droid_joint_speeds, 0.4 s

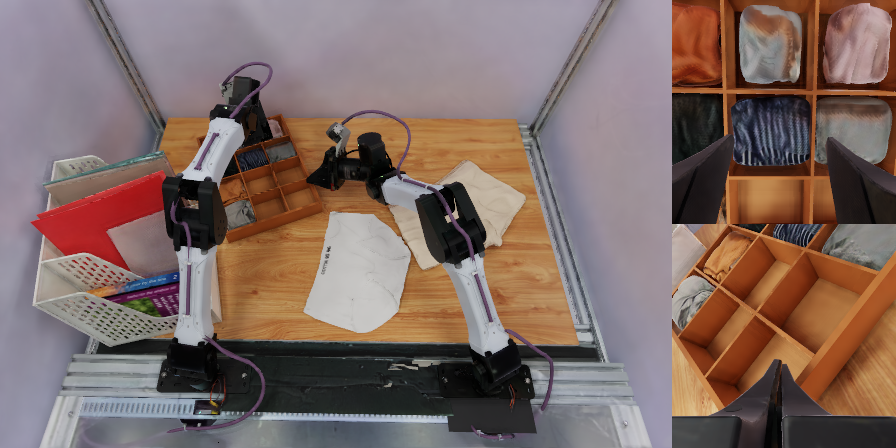R joints 28 141 101 23 -45 16, 489 93 77, 26 94 -22, 82 -34 -47, 0. L joints -8 137 129 -43 -18 -25, 592 264 110, 63 23 -74, 38 -92 4, 64. Camera -173 6 958, 51 2 -86, 2 -100 -1

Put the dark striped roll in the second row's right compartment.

[0.00, 0.05, -0.04, 0.09, 0.00, 0.00, 1.00, 0.01, 0.03, -0.01, 0.00, 0.01, 0.00, 0.28]
